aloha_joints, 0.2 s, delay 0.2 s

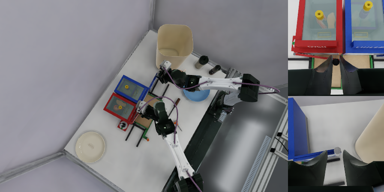R joints 17 101 65 9 20 10, 489 -211 148, 90 -8 -42, -9 -100 0, 33. L joints -39 114 89 -16 -37 -28, 463 50 153, 86 10 -51, 12 -99 0, 14. Camera 405 95 986, 10 -15 -98, -84 -54 0
[-0.679, 1.984, 1.561, -0.276, -0.653, -0.483, 0.16, 0.296, 1.765, 1.130, 0.150, 0.344, 0.177, 0.38]

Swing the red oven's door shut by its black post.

[-0.666, 2.069, 1.683, -0.337, -0.702, -0.524, 0.00, 0.291, 1.762, 1.132, 0.169, 0.343, 0.165, 0.38]
